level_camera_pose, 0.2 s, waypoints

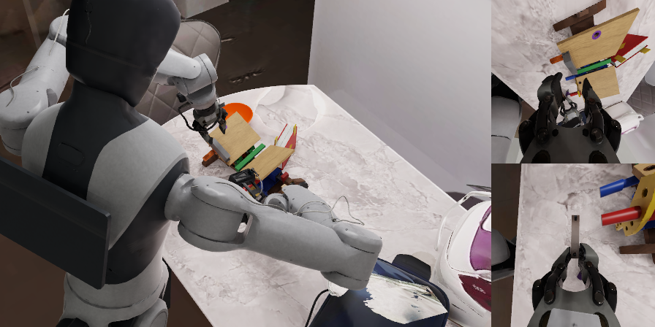R -14 1331 1077, -54 71 46, 78 20 60, 15. L -85 1198 1271, 18 97 15, 87 -22 44, 34. Camera 1398, 0 72 69, 100 0 0
R496833519446571546578520560015 L479800568518597515587478544034

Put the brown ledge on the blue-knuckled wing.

R495828515443570544578529555000 L480799565519597518591476534034
